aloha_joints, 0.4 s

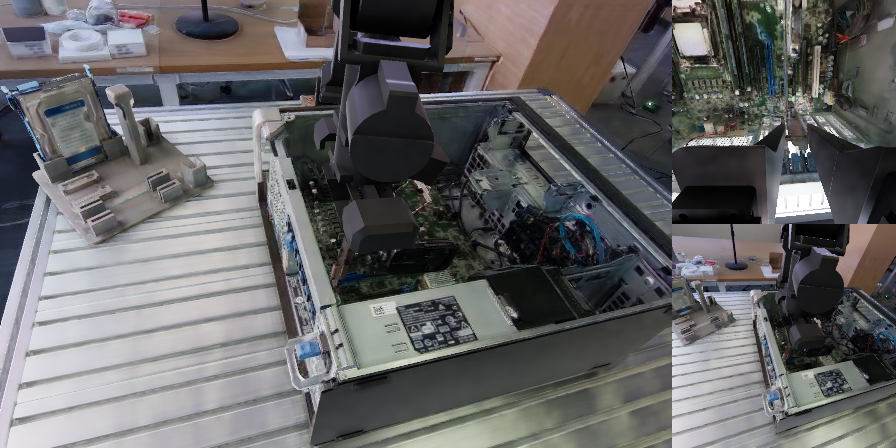R joints 18 122 122 -87 0 -101, 398 126 166, 5 1 -100, 87 49 5, 17. Camera 719 168 504, -68 -12 -72, -29 95 11
[0.310, 2.134, 2.136, -1.525, 0.003, -1.769, 0.19]

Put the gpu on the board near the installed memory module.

[0.310, 2.147, 2.113, -1.512, 0.003, -1.769, 0.00]
